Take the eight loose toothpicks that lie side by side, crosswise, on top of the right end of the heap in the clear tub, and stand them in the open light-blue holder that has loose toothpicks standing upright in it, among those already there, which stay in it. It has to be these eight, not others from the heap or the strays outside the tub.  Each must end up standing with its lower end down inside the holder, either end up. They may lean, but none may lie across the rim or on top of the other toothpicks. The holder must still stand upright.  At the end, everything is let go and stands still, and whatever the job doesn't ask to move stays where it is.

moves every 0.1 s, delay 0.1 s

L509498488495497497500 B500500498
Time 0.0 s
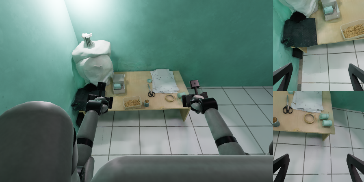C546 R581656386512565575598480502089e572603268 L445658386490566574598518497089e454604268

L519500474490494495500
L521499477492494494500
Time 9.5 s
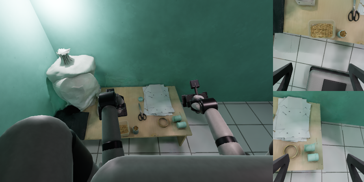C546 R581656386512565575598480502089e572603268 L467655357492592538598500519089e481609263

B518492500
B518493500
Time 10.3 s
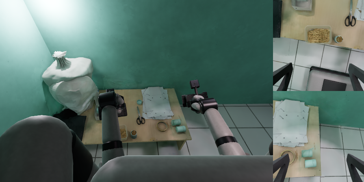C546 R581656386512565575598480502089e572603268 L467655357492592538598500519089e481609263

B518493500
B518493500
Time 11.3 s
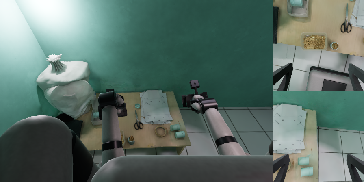C546 R581656386512565575598480502089e572603268 L467655357492592538598500519089e481609263

B518492500
B518492500
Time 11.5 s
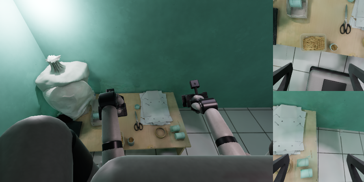C546 R581656386512565575598480502089e572603268 L467655357492592538598500519089e481609263

B513494500
B508496500
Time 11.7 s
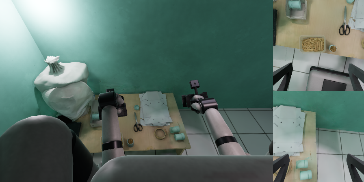C546 R581656386512565575598480502089e572603268 L467655357492592538598500519089e481609263

hold
hold
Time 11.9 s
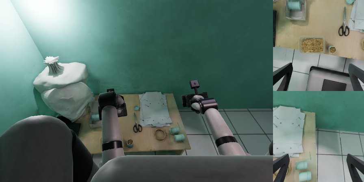C546 R581656386512565575598480502089e572603268 L467655357492592538598500519089e481609263

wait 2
R500507500e500507500 L500507500e499507500
R500514500e500514500 L500514500e499514500
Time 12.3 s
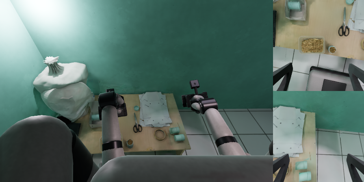C546 R581656386512565575598480502089e572604268 L467655357492592538598500519089e481609263

R500520500e500520500 L500520500e499520499
R500522500e500522500 L499522500e500522500
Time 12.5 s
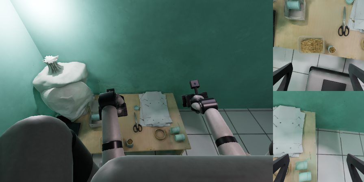C546 R581656386512565575598480502089e572603268 L467655357492592538598500519089e481609263

R500522500e500522500 L499523500e500522499
R500522500e500522500 L499523499e500522499
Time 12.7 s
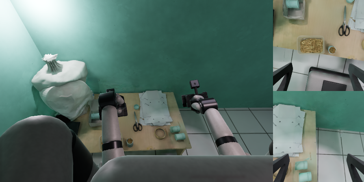C546 R581656386512565575598480502089e572603268 L467655357492592538598500519089e481609263

R500522500e500522500 L499523499e499523499
R500522500e500523500 L499523500e500523499
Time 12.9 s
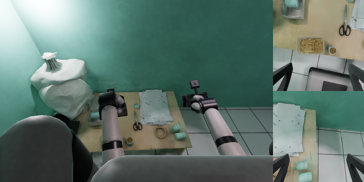C546 R581656386512565575598480502089e572603268 L467655357492592538598500519089e481609263

R500522500e500523500 L499523500e500523500
R500523500e500522500 L499524500e500523499
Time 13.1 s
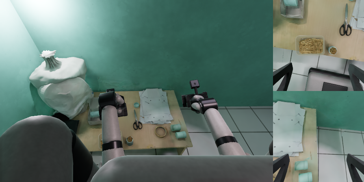C546 R581656386512565575598480502089e572603268 L467655357492592538598500519089e481609263

R500522500e500522500 L498523499e499522499
R500522500e500522500 L499523499e499522499
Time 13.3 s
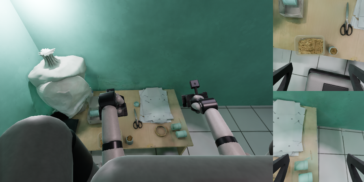C546 R581656386512565575598480502089e572603268 L467655357492592538598500519089e481609263

R500522500e500522500 L499523499e500523499
R500522500e500522500 L499524500e500523499
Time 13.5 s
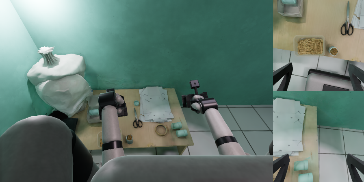C546 R581656386512565575598480502089e572603268 L467655357492592538598500519089e481609263

R500522500e500522500 L499523500e500523500
R500522500e500522500 L499523499e500523499
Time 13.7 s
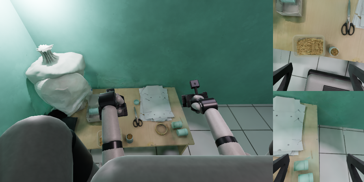C546 R581656386512565575598480502089e572603268 L467655357493592538598500519089e481609263

R500522500e500522500 L499524499e500523499
R500522500e500522500 L499523500e500523499
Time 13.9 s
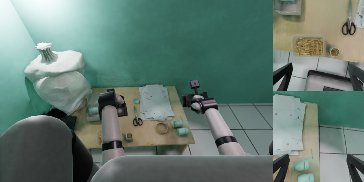C546 R581656386512565575598480502089e572603268 L467655357493592538598500519089e481609263

R500522500e500522500 L499523500e500523500
R501522500e500522500 L499523499e499523499
